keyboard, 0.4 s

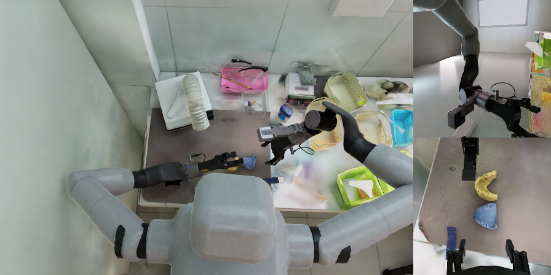R 213 1102 351, -51 85 -13, -14 7 99, 63. L 93 1040 312, 91 -39 15, 40 92 -2, 70. Camera 1202, -1 94 35, 100 1 0

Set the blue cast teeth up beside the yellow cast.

esc
